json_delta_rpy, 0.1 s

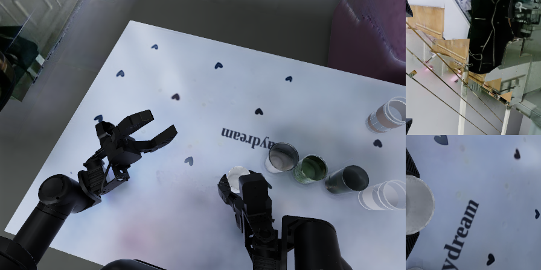R 316 -60 82, 60 30 -75, 44 -90 0, 64. L 378 140 220, 66 -67 35, -16 33 93, 108. Camera 176 -2 776, 31 9 -95, 29 -96 0

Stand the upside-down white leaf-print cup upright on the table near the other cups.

{"right": {"position": {"x": 0.0, "y": 0.1, "z": -2.0}, "grip": 0.21}}
